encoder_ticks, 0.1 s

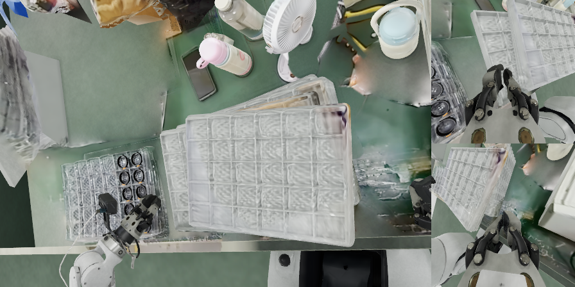R joints -105 -34 101 -125 -10 -7 54, 354 -214 209, 45 65 -62, 51 -75 -42, 0. L joints 137 -57 -131 -113 15 -32 -41, 272 423 175, 71 -40 -58, -18 -90 40, 0. Camera 447 -201 945, -1 49 -87, 0 -87 -49
856,1659,3196,630,1936,1965,2658,0,3605,1401,556,758,2219,1687,1584,0

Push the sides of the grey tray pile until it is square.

1084,1676,3006,692,1990,2029,2744,0,3621,1469,540,797,2141,1738,1503,0
